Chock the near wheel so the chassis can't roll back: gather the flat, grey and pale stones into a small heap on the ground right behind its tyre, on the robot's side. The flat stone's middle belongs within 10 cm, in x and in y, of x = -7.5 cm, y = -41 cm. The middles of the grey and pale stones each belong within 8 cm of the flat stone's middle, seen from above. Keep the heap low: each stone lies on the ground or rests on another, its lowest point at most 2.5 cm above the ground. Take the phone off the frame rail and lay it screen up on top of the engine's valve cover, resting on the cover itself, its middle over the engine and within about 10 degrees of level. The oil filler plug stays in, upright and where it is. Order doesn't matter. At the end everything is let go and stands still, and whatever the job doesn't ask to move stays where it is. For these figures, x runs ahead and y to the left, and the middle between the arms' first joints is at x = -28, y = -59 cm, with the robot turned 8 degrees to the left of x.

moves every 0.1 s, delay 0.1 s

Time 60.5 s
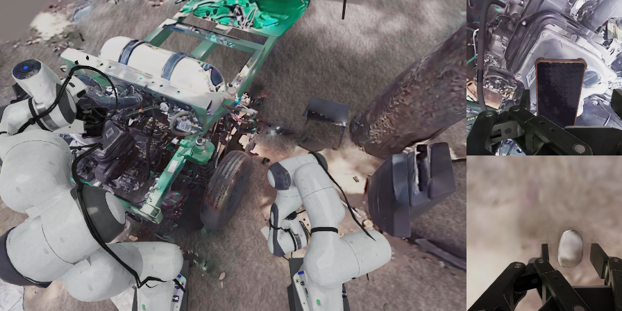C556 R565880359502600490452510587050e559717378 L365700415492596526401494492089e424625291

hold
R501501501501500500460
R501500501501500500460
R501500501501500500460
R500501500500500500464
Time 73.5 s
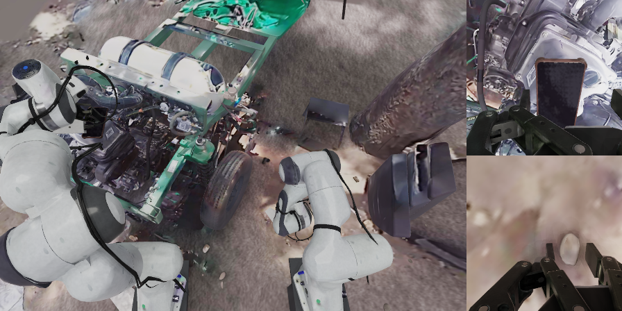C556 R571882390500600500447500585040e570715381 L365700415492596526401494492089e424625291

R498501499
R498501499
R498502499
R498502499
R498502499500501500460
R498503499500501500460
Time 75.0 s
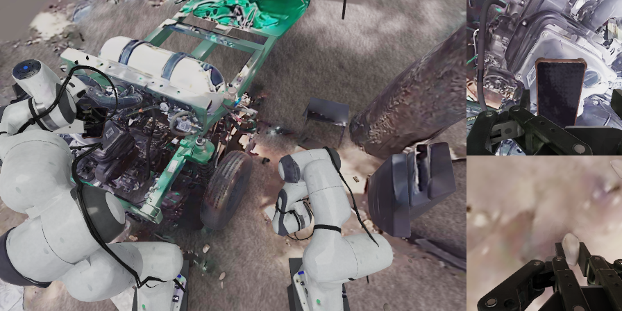C556 R568877390499600503447497585020e567711380 L365700415492596526401494492089e424625291

R426469461505488500490
R418477454504486500490
R417480451504486500490e419488462
R419483450503485500490
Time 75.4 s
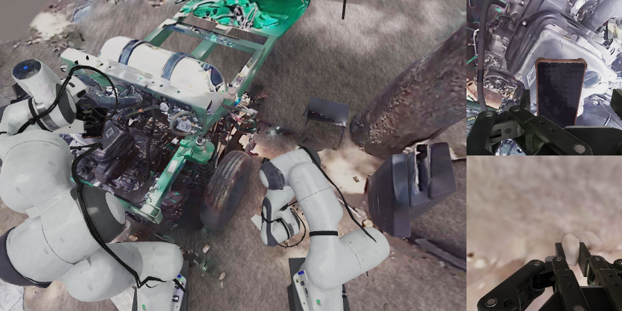C556 R547871379497600507437493578020e548708374 L365700415492596526401494492089e424625291

R422485450502485501490
R424487450502484501490
R425487452503484502490
R420488460505484504490
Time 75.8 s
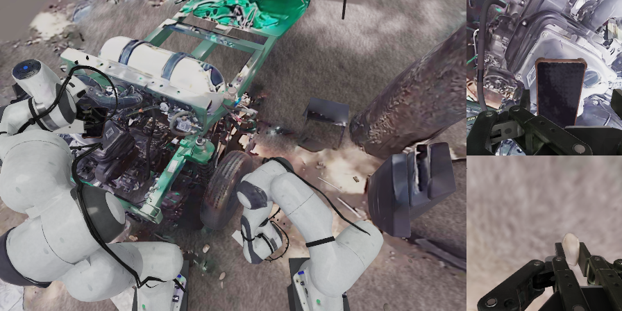C556 R523870363495600508427491568020e527708359 L365700415492596526401494492089e424625291

R414489468506484506490
R415490478507484508490
R418491486508485509490
R431499495507488508490
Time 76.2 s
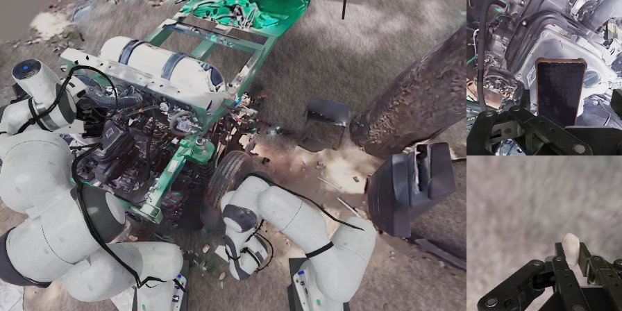C556 R498869351488599512418483555020e514708344 L365700415492596526401494492089e424625291

R443507501506490507490
R462519505504493505490
R476528508503495503490
R487529509502497501490
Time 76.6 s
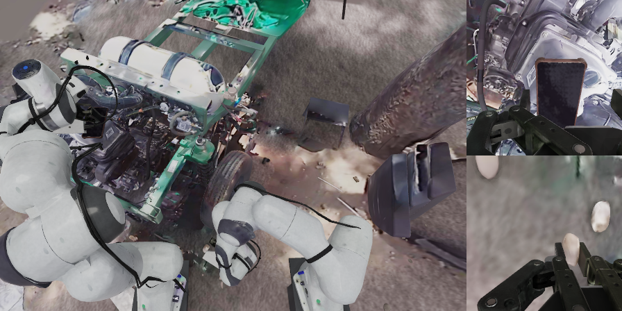C556 R482870349480597515415475547020e509711336 L365700415492596526401494492089e424625291

R491525508501497501490
R492518507
R492511505e499510494
R493505504e498504494
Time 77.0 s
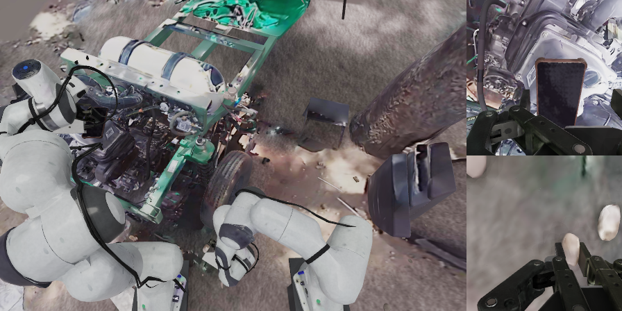C556 R481878350479596516416473546020e510719335 L365700415492596526401494492089e424625291

R493502503
R494500501
R494499499
R494499498
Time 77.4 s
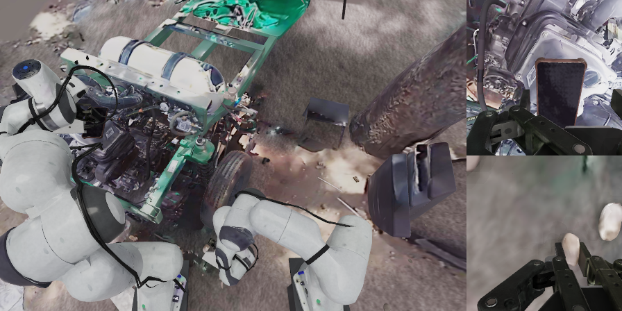C556 R480879352479596517415473545020e510720334 L365700415492596526401494492089e424625291

R495499499
R495499499
R496499500
R498498500500499499514
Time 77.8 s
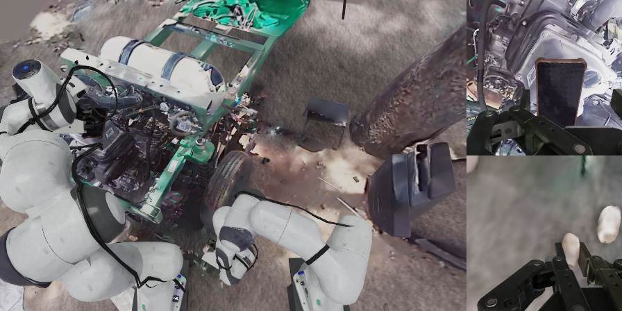C556 R479879351478596516415473545020e510720334 L365700415492596526401494492089e424625291

R499498499500500499513
R499498499500500500513
R499498499500500500508
R500498500
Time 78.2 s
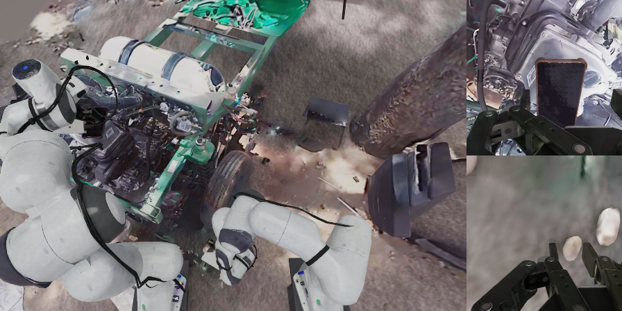C556 R479879351478596516414473544033e509720333 L365700415492596526401494492089e424625291

R500498501
R500498501
R500498501
R500498501
R500498501
R501498500
R501498500
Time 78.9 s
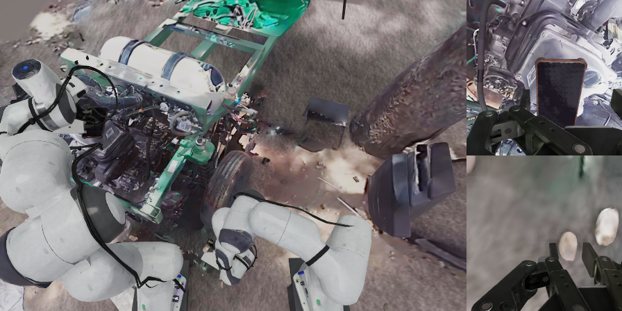C556 R478879351478596516414473544033e509720333 L365700415492596526401494492089e424625291

R502499500
R502499500
R502499500
R504491498
R506482496
R511472481498502497500
R515464467496504495500
R519467443492508490506
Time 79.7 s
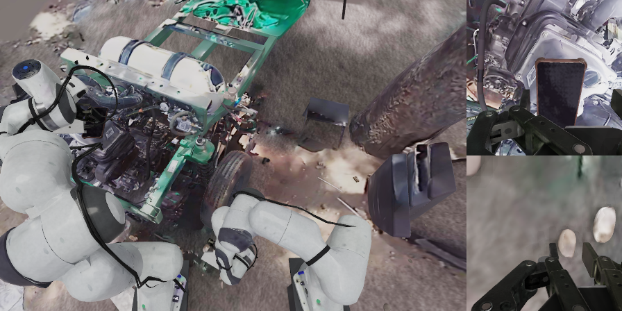C556 R479876350479597515414474545033e509717332 L365700415492596526401494492089e424625291

R521473423489510486506
R520480419488510485509
R517485424489509487500
R514489445492508490500
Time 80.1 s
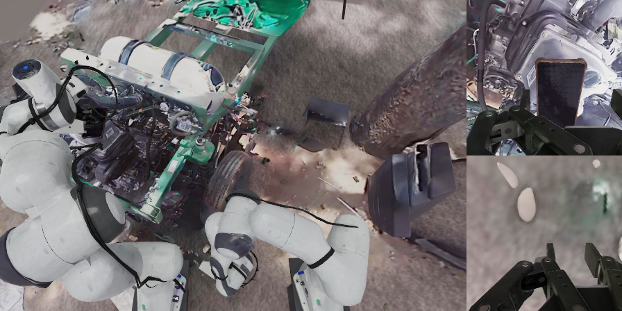C556 R485870330492600506416490554040e505706325 L365700415492596526401494492089e424625291

R512493464494506493500
R508496483497504496500
R505498493499503498500
R502498497
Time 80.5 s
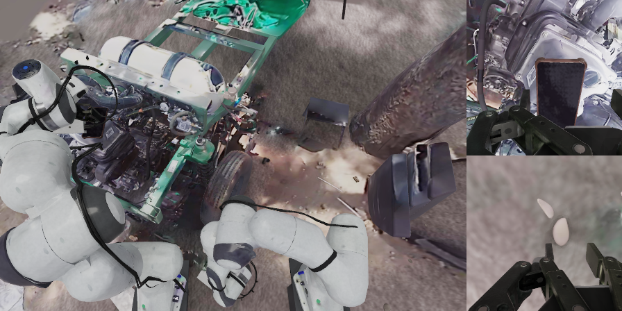C556 R488868319500600500418500557042e503701318 L365700415492596526401494492089e424625291

R501498497
R500498497
R500498497
R499498497
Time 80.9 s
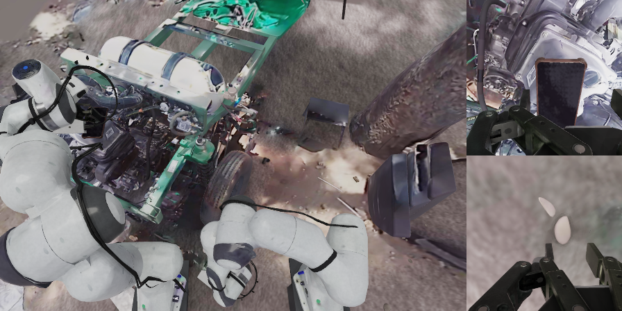C556 R489868319500600500419500558042e503701318 L365700415492596526401494492089e424625291

R499498497
R499499498
hold
hold
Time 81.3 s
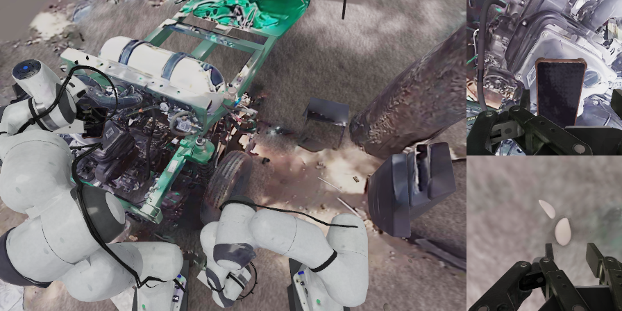C556 R488868318500600500420500559042e503701317 L365700415492596526401494492089e424625291

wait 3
R499509501
R499518500
R498529500
R497541501
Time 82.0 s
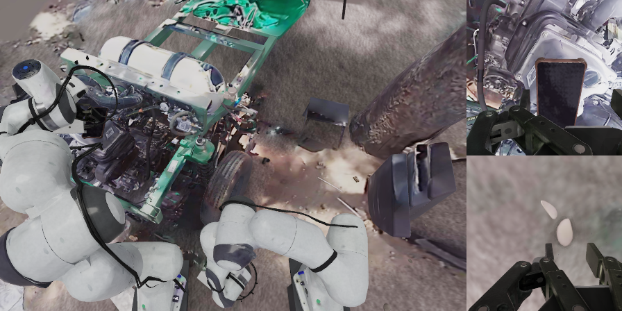C556 R489868318501600500420501559042e503701317 L365700415492596526401494492089e424625291

R495544502
R495544503
R495537504
R495530505
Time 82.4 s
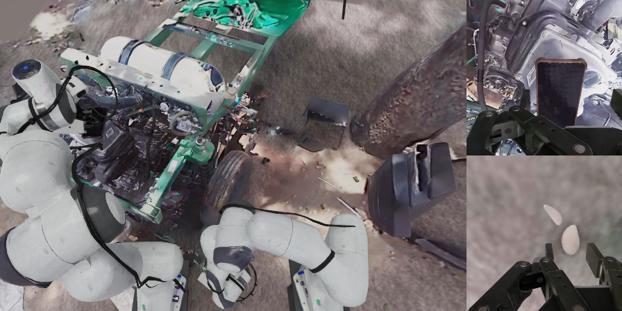C556 R489875317502600499420502560042e503707317 L365700415492596526401494492089e424625291

R494523505
R494519505
R495516505
R496515504
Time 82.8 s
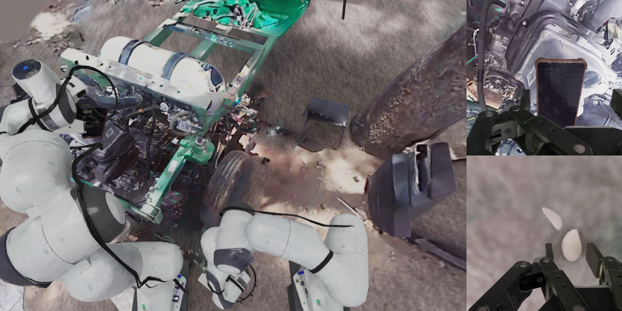C556 R489878317501600499420501560042e503711317 L365700415492596526401494492089e424625291

R497514504
R497514504
R497514504
R498513504
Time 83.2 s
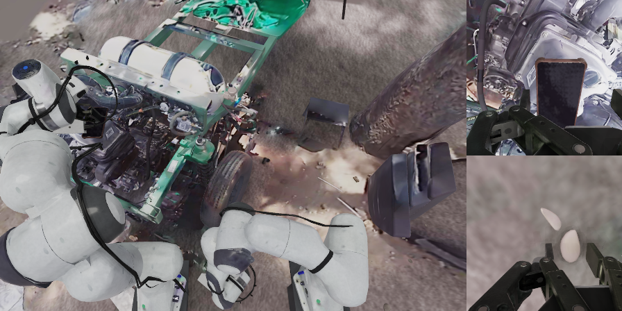C556 R488879317501600500420501560042e503711316 L365700415492596526401494492089e424625291

R498511502
R499507501
R498502500
R500500500
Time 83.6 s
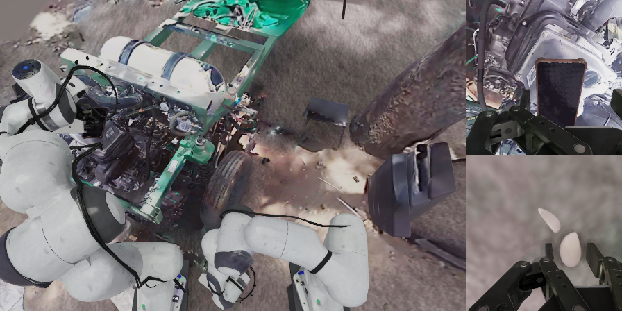C556 R488882318501600500420500560042e503715316 L365700415492596526401494492089e424625291

hold
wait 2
R500500500500500500460
R500499500500500500460
R500500500500500500460
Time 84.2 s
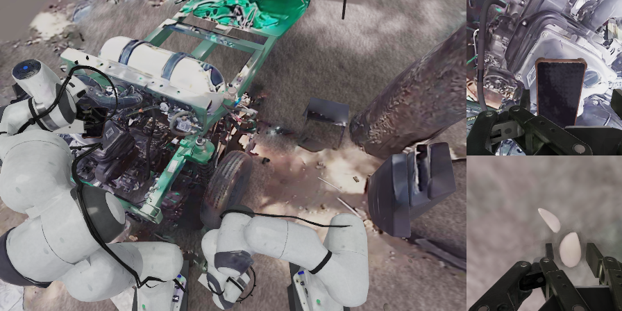C556 R488882319500600501420500559034e503715316 L365700415492596526401494492089e424625291

R505501496499500499473
R508493494499500498484
R508484495499500498484
R504469501500499500484
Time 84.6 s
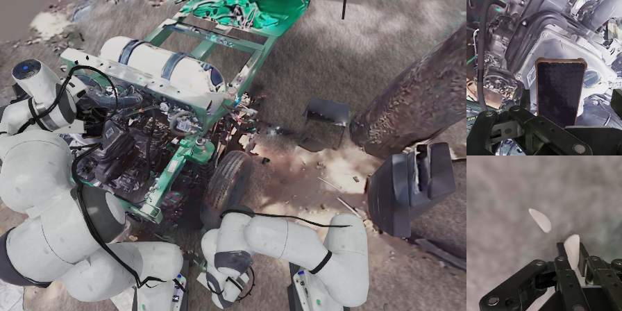C556 R486882319499600502420499559016e503714316 L365700415492596526401494492089e424625291

R500454508502497502490
R487450529506493509490
R475451547510490515490
R472465556511489517490
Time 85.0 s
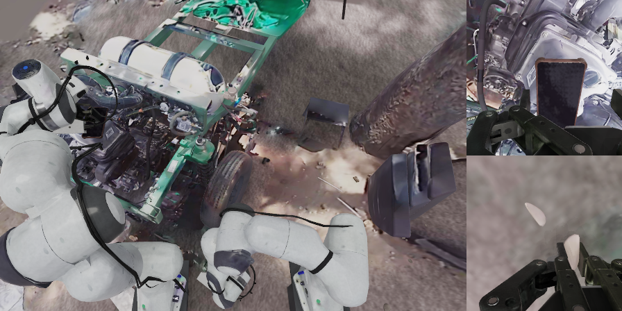C556 R484876322495600505417493556016e503712317 L365700415492596526401494492089e424625291

R474481558510490516490
R480499545507493512490
R483513532504496508490
R484518518503498506490
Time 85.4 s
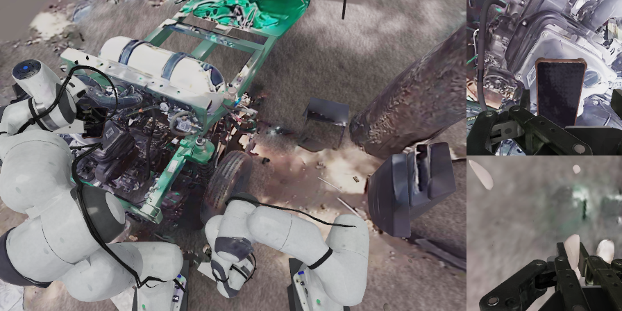C556 R478872337481597512414477546016e505712325 L365700415492596526401494492089e424625291

R484518511502499505490
R486512507502499504490
R488506507502500504490
R489501507501500503490
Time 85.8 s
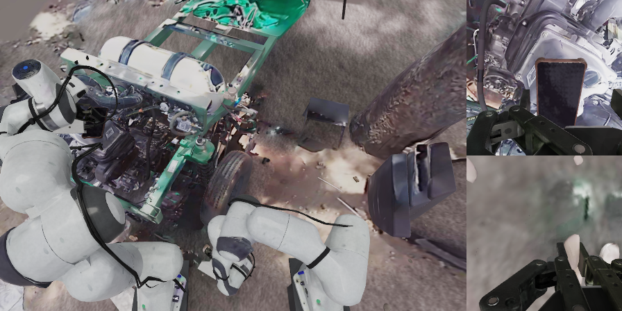C556 R476879339479597513414475545016e507719327 L365700415492596526401494492089e424625291

R490497507501500503490
R491494506e498497497
R492493506e498496496
R494493506
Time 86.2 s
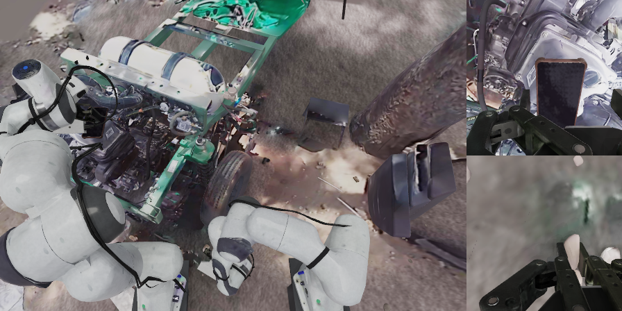C556 R475880339478597513414474544016e507721327 L365700415492596526401494492089e424625291

R495493505
R494493503
R495493502
R497494502500501501519
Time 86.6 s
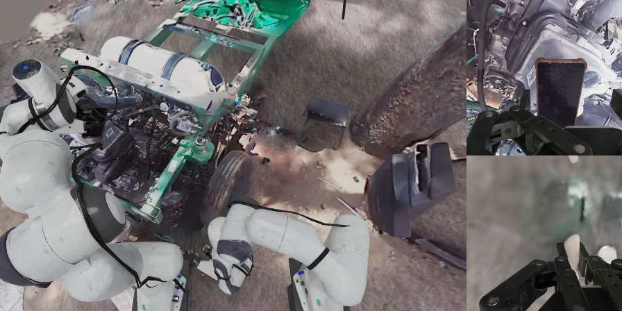C556 R474880340477596513415473544016e507721326 L365700415492596526401494492089e424625291

R499495501500500500519
R500496501500500500519
R501496500500500500512
R502497499
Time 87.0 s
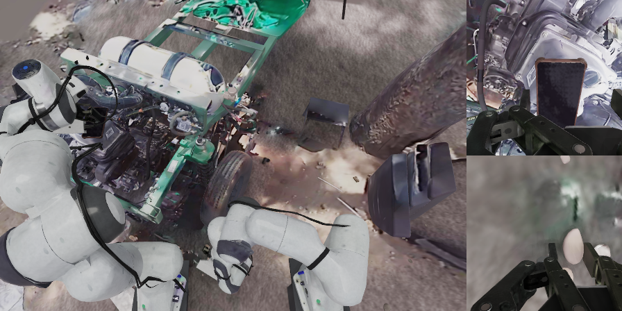C556 R472879341476596514415472545035e507721326 L365700415492596526401494492089e424625291

R503498498
R504499498
R504499498
R503499499
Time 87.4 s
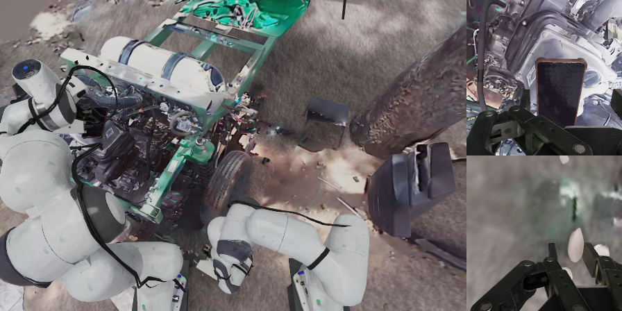C556 R473879341476596514415472545035e507720326 L365700415492596527401494492089e424625291

hold
hold
hold
hold
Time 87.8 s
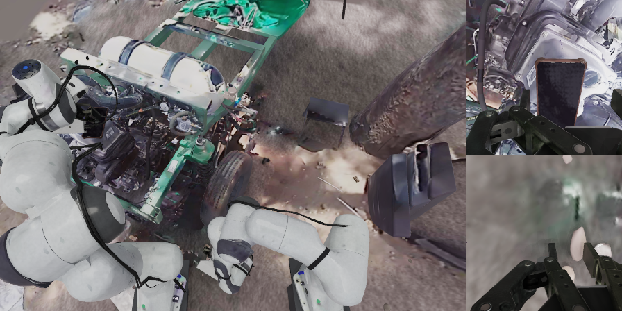C556 R473878341476596514415472545035e506719326 L365700415492596526401494492089e424625291

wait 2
R502493499
R503486498
R513467495499500497500
R522451492498500495500
R530444490497500492500
R535443490496501490500
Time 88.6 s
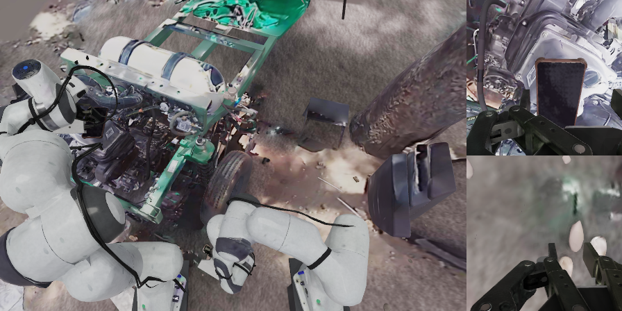C556 R476872340477596514414474544035e506713326 L365700415492596527401494492089e424625291

R532454492497501491500
R527466495497501492500
R517481498498501494500
R510492499499501496500
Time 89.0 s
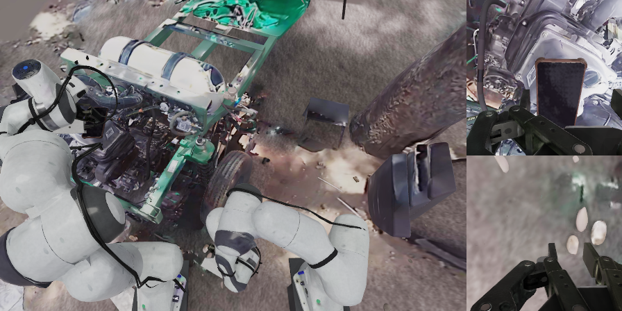C556 R484858337484598511413481545035e506697326 L365700415492596527401494492089e424625291

R504499501
R501503501
R500503502
R499503502
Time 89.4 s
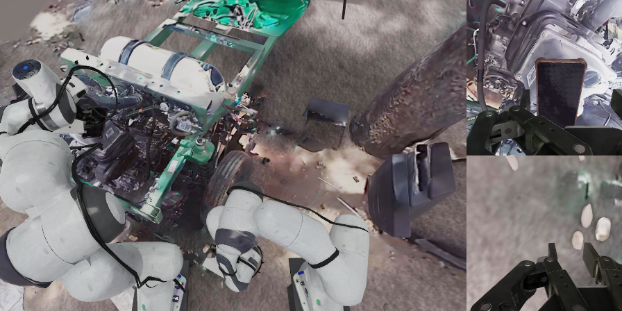C556 R486856337486598510412482545035e506694326 L365700415492596527401494492089e424625291

R498503502
R497502502
R495502501
R494501500
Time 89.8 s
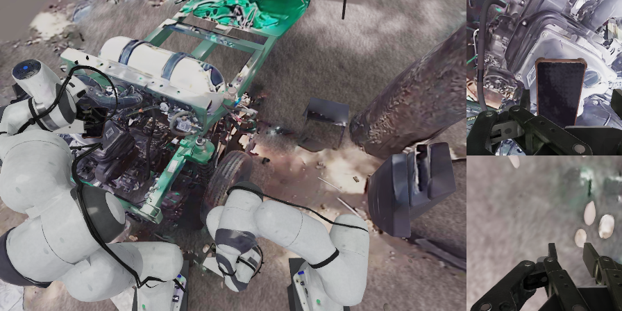C556 R487857338487599511413483547035e506694326 L365700415492596527401494492089e424625291

R495501500
R497501499
hold
hold
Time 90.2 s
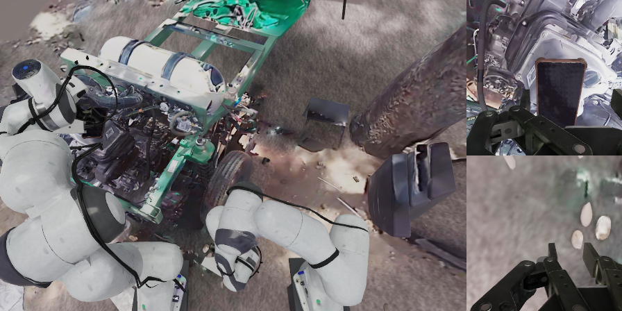C556 R485857338487599511413483546035e506694326 L365700415492596527401494492089e424625291

hold
hold
hold
hold
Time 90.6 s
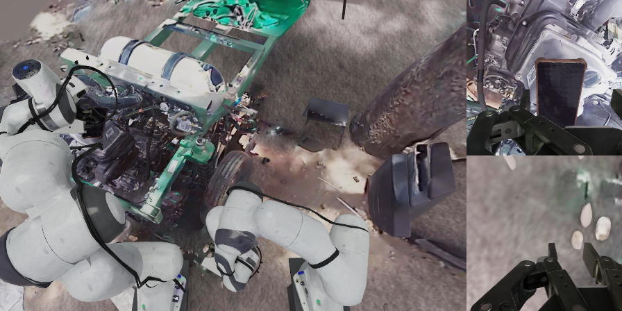C556 R485857338487599511413483546035e506694326 L365700415492596527401494492089e424625291

hold
hold
hold
hold
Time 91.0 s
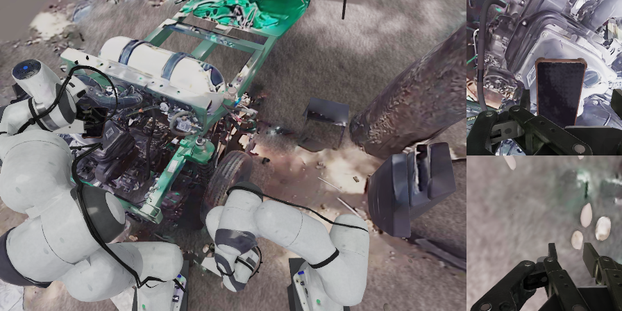C556 R485857338487599511413483546035e506694326 L365700415492596527401494492089e424625291

hold
hold
hold
hold
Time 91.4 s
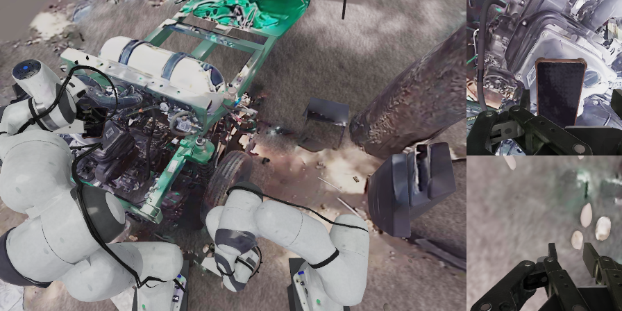C556 R485857338487599511413483546035e506694326 L365700415492596527401494492089e424625291

hold
hold
hold
hold
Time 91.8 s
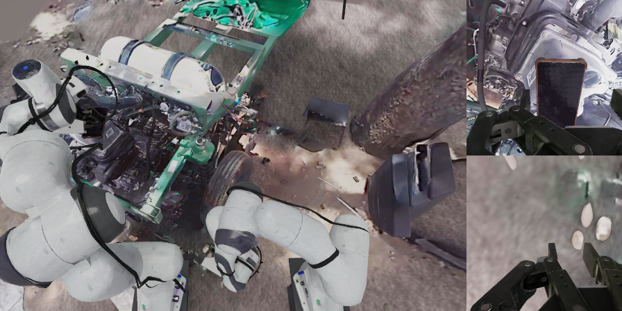C556 R486857337487599511413483546035e506694326 L365700415492596527401494492089e424625291

done
